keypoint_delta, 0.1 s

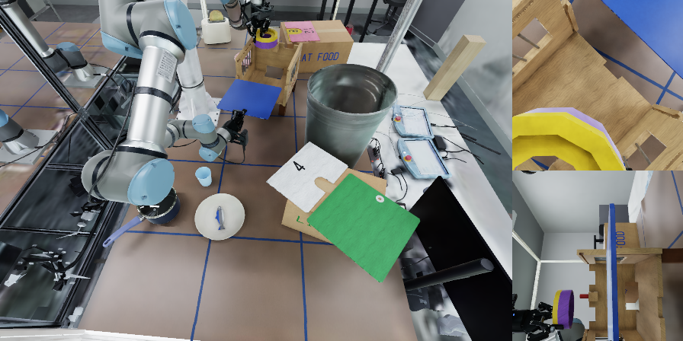R -58 747 867, 45 0 89, 1 100 0, 5. L 10 609 1290, 0 100 0, -90 0 -43, 35. Camera 991, 0 82 57, 100 0 0

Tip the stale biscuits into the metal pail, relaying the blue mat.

R499503502501504499501493499 L500500500532500515469500485
